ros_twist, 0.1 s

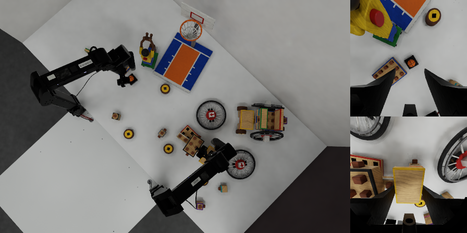R 308 -352 69, 0 1 -100, 17 -98 -1, 63. L 316 224 111, 20 -13 -97, -59 -81 -1, 69. Camera 244 -179 1233, 8 7 -99, 71 -70 0

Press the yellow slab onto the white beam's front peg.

right_twist: {linear: {x: 0.086, y: 0.099, z: 0.069}, angular: {x: -0.09, y: 0.02, z: 0.33}}
right_gripper: {position: 0.022}
left_twist: {linear: {x: 0.000, y: 0.000, z: 0.000}, angular: {x: 0.00, y: 0.00, z: 0.00}}
left_gripper: {position: 0.068}
